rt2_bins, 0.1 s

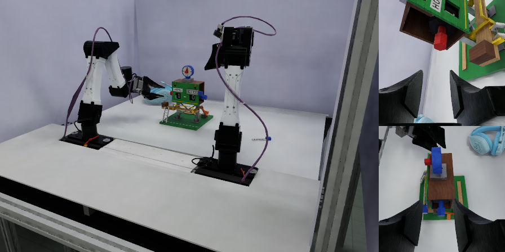R 382 -72 282, 0 97 -26, 100 -1 -2, 45. L 381 175 138, 20 -98 0, -49 -10 -87, 39. Camera -878 -591 513, 84 41 -36, 44 -90 0

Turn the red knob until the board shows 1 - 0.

0 128 128 128 128 128 128 134 128 128 128 128 128 128 149
